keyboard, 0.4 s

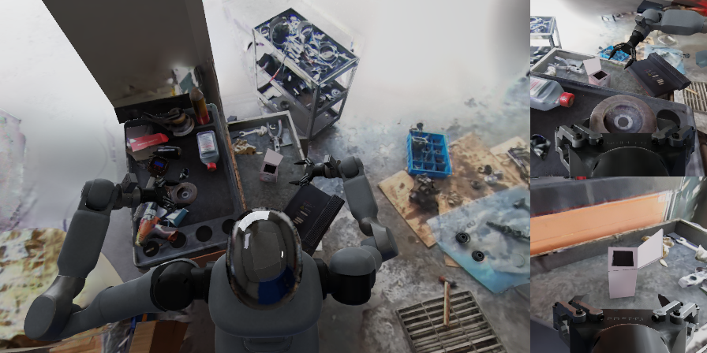R 117 1291 688, -81 55 22, 26 0 97, 102. L -304 1051 474, 71 63 31, 45 -8 -89, 98. Camera 1198, -1 89 46, 100 1 0

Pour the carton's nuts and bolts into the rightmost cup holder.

R> a31 f29 w11 L> x14
